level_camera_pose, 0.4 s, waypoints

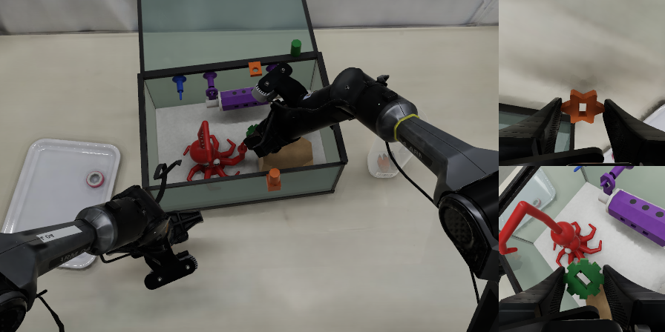R 6 714 375, -64 76 10, 54 34 77, 41. L -171 799 210, -6 99 13, -94 -1 -35, 47. Camera 852, -1 92 40, 100 1 0
R501678344436576510554534577041 L457700302494599513406499465047

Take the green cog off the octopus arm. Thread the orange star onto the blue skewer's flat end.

R498670331445582516534504594000 L456684298509595530417524450002
